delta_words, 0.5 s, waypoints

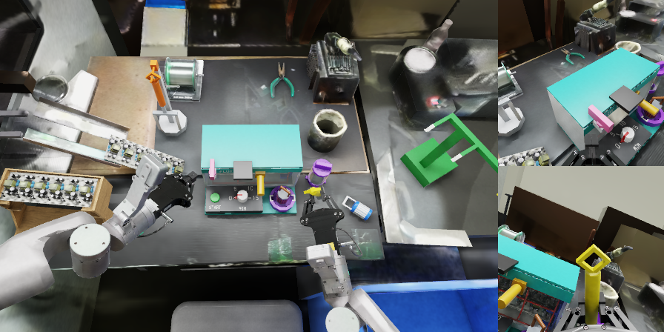R 168 686 249, -15 -8 99, 91 -40 10, 16. L -103 699 287, 56 42 71, 78 0 -62, 0. Camera 865, 3 91 41, 100 -3 0

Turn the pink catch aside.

R left 24 down 19 near 2 tipnear 11 cw 8 tipleft 17 close 16 L left 1 down 2 near 1 tipaway 0
